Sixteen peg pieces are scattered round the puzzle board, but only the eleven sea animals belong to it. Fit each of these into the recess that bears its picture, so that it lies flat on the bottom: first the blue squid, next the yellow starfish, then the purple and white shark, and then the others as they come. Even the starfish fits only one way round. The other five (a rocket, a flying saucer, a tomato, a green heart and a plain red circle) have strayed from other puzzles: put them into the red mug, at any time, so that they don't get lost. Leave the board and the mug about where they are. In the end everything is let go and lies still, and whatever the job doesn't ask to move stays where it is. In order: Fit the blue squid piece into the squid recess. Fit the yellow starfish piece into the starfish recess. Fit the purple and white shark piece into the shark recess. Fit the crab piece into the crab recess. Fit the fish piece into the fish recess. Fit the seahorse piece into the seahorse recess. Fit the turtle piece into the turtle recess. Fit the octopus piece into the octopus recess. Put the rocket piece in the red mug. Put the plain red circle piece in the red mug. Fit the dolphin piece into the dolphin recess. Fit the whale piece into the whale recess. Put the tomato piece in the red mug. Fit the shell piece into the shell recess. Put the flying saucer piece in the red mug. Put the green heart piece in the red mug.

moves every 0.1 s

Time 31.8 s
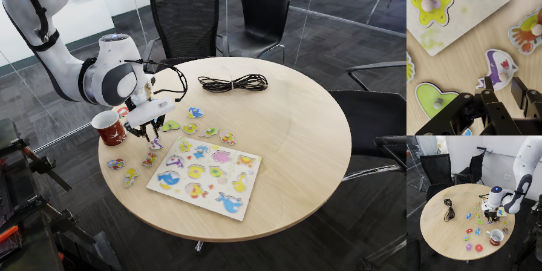C547 R443643380500600499416500446030e416480332

R494497496500491500500
R496496496501496500500
R497496496
R497496496
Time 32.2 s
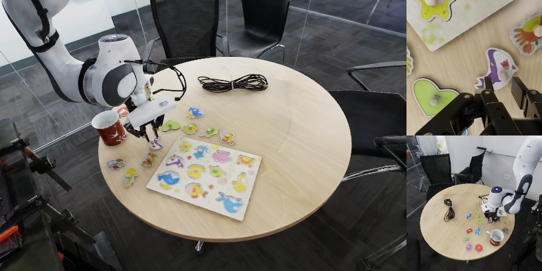C547 R443643380500600500418500442030e417480332

R496496496
R495496496
R496496497
R498496497
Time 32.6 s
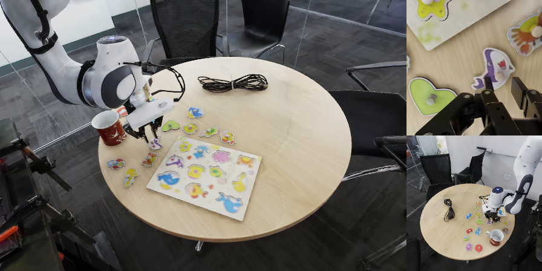C547 R441643379500600501419500441030e417480332

R500495498
R501495499
R501495499
R500497499
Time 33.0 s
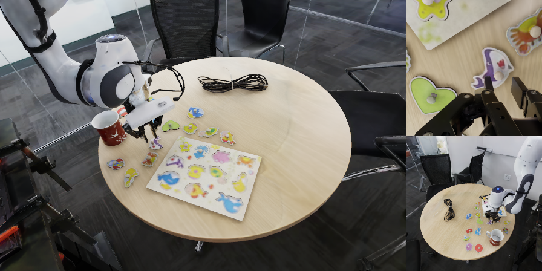C547 R442642379500600501419501441030e417479331

hold
hold
hold
hold
